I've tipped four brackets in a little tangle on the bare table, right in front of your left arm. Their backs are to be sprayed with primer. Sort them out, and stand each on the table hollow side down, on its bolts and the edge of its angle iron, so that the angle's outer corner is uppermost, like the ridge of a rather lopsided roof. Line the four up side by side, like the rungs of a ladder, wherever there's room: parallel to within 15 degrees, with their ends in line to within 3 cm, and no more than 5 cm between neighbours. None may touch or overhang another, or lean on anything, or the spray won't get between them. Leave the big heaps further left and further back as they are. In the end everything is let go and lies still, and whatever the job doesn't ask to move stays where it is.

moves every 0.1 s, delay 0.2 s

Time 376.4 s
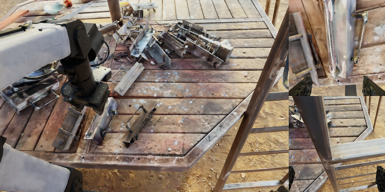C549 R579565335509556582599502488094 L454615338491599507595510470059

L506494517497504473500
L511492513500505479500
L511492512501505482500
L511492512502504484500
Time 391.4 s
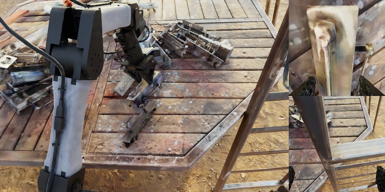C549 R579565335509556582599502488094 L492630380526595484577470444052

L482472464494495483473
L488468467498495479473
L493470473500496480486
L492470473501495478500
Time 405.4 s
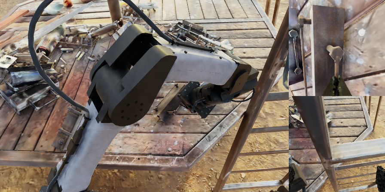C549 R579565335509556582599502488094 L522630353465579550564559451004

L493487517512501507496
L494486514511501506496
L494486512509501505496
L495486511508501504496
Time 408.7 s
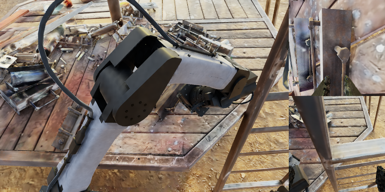C549 R579565335509556582599502488094 L520629358461569561559569459019

L501519489495500500500
L504509486495500501500
L511486481498500500500
L516467476500500500500
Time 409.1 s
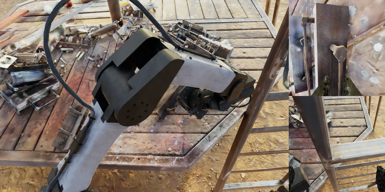C549 R579565335509556582599502488094 L520632358460569560559569458019

L502464477500498493500
L481469480499496488500
L460474484497494485500
L460472490498493478509
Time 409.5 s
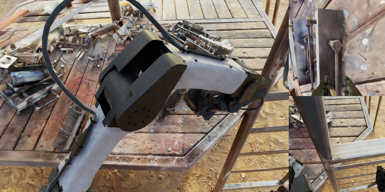C549 R579565335509556582599502488094 L523627353462569561557570457019

L468473494499493472509
L475480494498495473505
L477485493497497473500
L477488492497498473500
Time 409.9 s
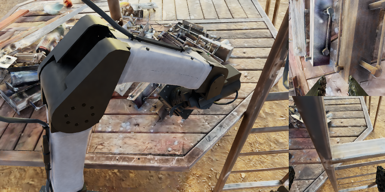C549 R579565335509556582599502488094 L507620350464573559566564461028

L478489492497499474500
L479487492498499473500
L480487494499500472500
L481489493498501473500
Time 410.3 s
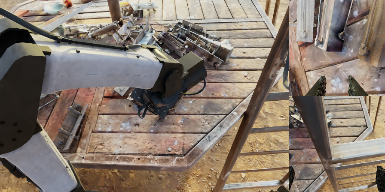C549 R579565335509556582599502488094 L491617347476580555581548466028

L481490494499501473500
L482490494499502472500
L485492494499503474500
L485491494500504473500
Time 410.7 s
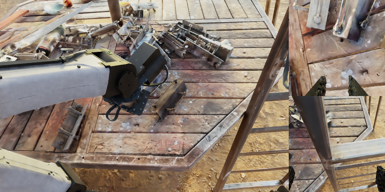C549 R579565335509556582599502488094 L477615345488584553591531471028

L486491495501505472500
L487492495501506473500
L488491495502507473500
L489491496503509473500
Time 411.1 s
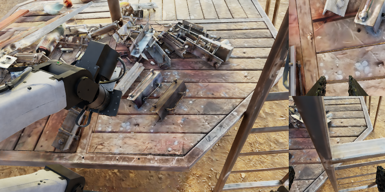C549 R579565335509556582599502488094 L465615342498586551596515478028

L490492496504510474500
L490493495505511474500
L491493494506512473500
L493493494506512474500
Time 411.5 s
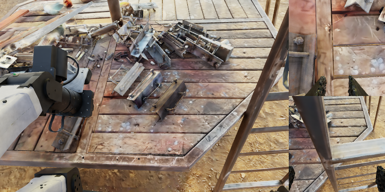C549 R579565335509556582599502488094 L451615341509586550599496488028

L493495495507512474500
L491493497509512474500
L489488500511510475500
L483482505514508477500
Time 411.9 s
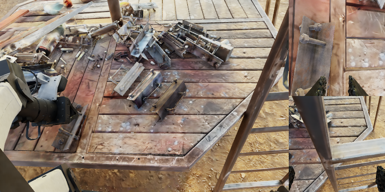C549 R579565335509556582599502488094 L439618337524584549597477493028

L481480508516507479500
L480483507515505479500
L491482508514505484500
L494481509514504486500
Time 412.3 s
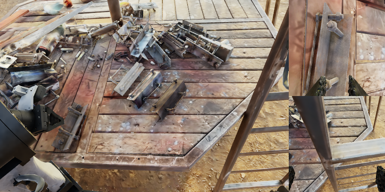C549 R579565335509556582599502488094 L429623334541578548590456494028

L495481509513502487500
L492483510512500487500
L492484509511499487500
L496482510511499489500
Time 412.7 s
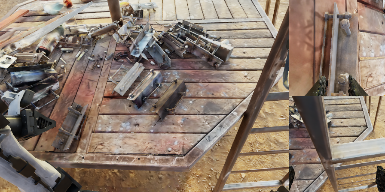C549 R579565335509556582599502488094 L422624333551571549583446491028

L497481510510498489500
L498481510510498490500
L497482510509497489500
L497483510509497489500
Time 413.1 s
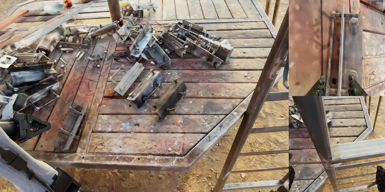C549 R579565335509556582599502488094 L419626332555567549581442490028

L497482511509496490500
L500481511509496491500
L502480512509497492500
L503480512508497492500
